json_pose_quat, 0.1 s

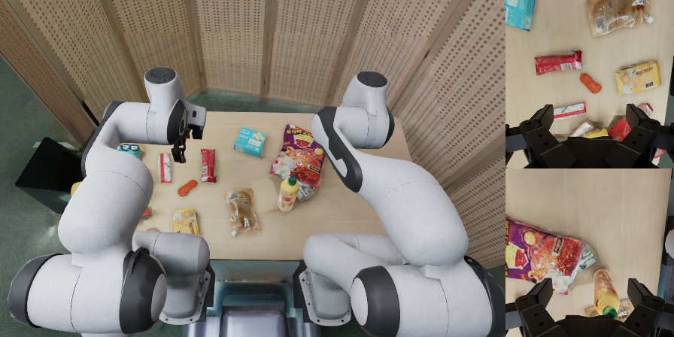R 327 -254 315, -1 2 -100, -100 2 1, 85. L 347 232 315, 3 2 -100, -100 4 -3, 85. Camera -194 15 1151, 49 0 -87, 0 -100 1
{"right": {"position": [0.327, -0.254, 0.315], "rotation": [0.004, -0.698, 0.716, 0.012], "gripper": 0.085}, "left": {"position": [0.347, 0.232, 0.315], "rotation": [0.018, -0.693, 0.721, -0.003], "gripper": 0.085}}

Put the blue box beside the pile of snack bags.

{"left": {"position": [0.384, 0.196, 0.287], "rotation": [0.005, -0.680, 0.733, 0.003]}}
